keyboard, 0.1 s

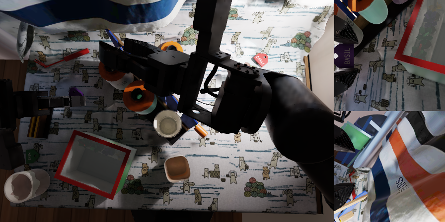R -103 370 182, -79 35 51, 59 68 45, 55. L -263 550 113, 35 91 23, -94 34 6, 44. Camera 691, -1 99 15, 100 1 0

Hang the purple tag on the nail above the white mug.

R> d6 f9 w16 i3 e1 j1 L> d10 r9 w10 i4 e4 j1 x44
